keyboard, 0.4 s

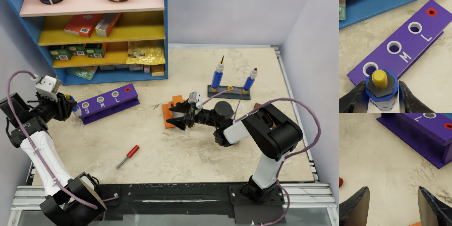R 6 806 441, -98 -5 20, 20 -3 98, 45. L -349 714 445, 34 34 88, 93 -2 -36, 26. Camera 949, 0 87 49, 100 0 0

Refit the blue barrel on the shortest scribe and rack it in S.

L> a2 f5 w4 i1 q3 l1 x26
